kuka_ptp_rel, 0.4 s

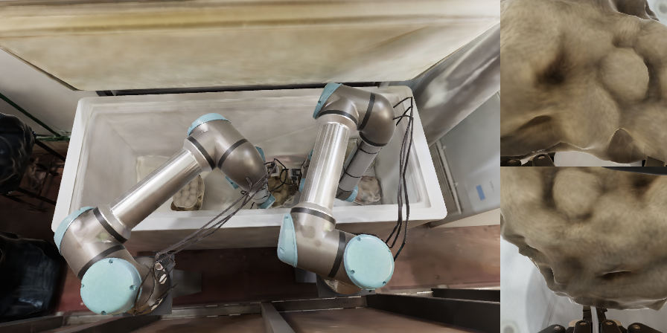R joints 69 1 106 -188 -86 72, 391 -295 132, -13 13 -98, 99 -9 -14, 7. L joints 40 2 81 -171 -103 -140, 408 -116 126, -20 -12 -97, -98 4 19, 68. Camera -16 -27 1529, 36 -2 -93, -9 -100 -1

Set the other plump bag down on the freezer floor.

R: PTP_REL {A1 -0.05, A2 -2.07, A3 1.97, A4 0.11, A5 0.00, A6 -0.06}
R: GRIP(7.1)
L: PTP_REL {A1 -0.02, A2 -2.13, A3 2.10, A4 0.03, A5 -0.01, A6 -0.01}
